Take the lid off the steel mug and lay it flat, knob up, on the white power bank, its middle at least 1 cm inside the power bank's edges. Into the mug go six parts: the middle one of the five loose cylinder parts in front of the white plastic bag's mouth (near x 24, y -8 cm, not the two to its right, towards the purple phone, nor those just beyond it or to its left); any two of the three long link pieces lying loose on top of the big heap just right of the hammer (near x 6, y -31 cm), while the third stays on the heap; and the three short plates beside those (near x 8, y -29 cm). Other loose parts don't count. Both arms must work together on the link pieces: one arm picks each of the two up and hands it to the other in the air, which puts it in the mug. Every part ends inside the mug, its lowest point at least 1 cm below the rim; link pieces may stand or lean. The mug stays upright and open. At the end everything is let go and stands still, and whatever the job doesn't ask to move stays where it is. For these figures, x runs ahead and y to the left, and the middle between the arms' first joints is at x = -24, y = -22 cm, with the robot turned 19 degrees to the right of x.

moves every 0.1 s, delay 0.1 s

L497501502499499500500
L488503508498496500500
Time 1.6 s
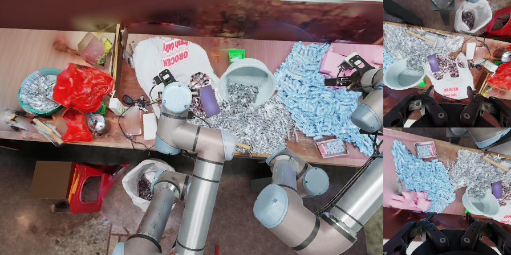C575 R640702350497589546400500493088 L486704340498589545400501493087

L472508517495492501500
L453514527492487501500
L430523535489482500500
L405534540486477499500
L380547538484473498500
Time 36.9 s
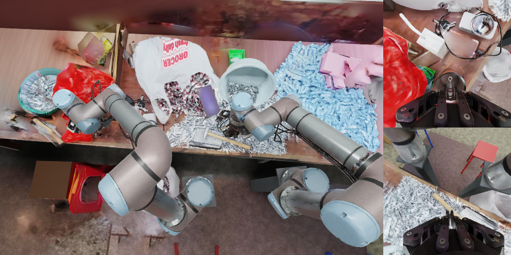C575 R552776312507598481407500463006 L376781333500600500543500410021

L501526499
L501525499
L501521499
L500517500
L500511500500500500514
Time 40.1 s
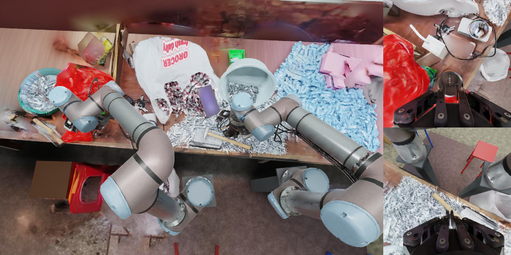C575 R552776312507598481407500463006 L376773333500600500543500410029

R449468506512485516494 L541459494500510500500
R439461507515482519494 L550452493500511499500
R433457507516481521494 L555448492500512499500
R431455507517480522494 L557446492500513500500
R430454507517480522494 L558445492500513500500
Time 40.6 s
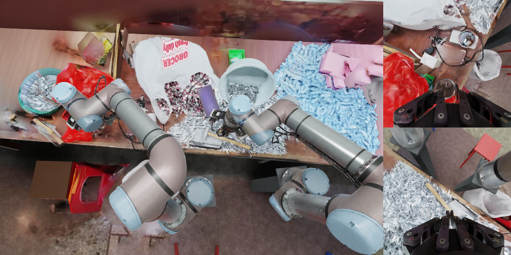C575 R536766314492600494415490448006 L389759331500600500533500406029

R430454507517480522494 L559444492500513500500
R429454507517480522494 L559444491500513500500
R429454507517480522494 L559444491500513500500
R429453506517480522494 L558444491500513500500
R429454506517479522494 L558444491500514500500
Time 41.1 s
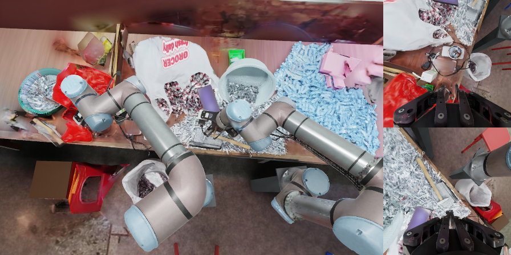C575 R517754316472596506430484431006 L405743329500600500521500402029

R429454506517479522494 L558444491499514500500
R429454506517479522494 L558444491499514500500
R430454506516479522494 L558443492500513500500
R430454506516480522494 L558443492500513500500
R430454505516480522494 L558443492500513500500
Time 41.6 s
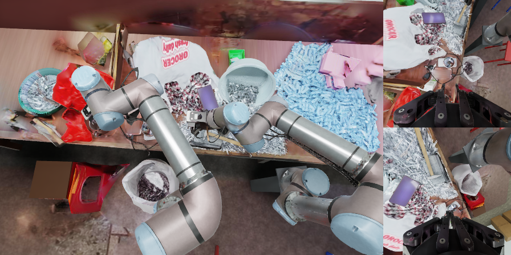C575 R494739319447583514452484414006 L425725326500600500506500400029

R430454505517480522494 L558443492500513500500
R430454505517480522494 L559444492500514500500
R430454505517479522494 L559444491500514500500
R430454505517479522494 L560446491500510500500
R430454505517479523494 L561447491500507500500
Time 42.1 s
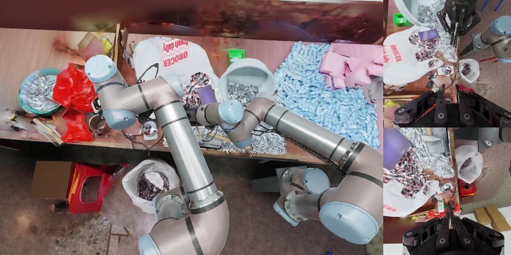C575 R473725321426566514475492404006 L442707324500600500492500400029

R447465503513484517494 L547461494500504500500
R464476502509489512494 L532474496
R480486501505494507494 L518485497
R490493500503497503494 L509493499
R495496500 L504497499
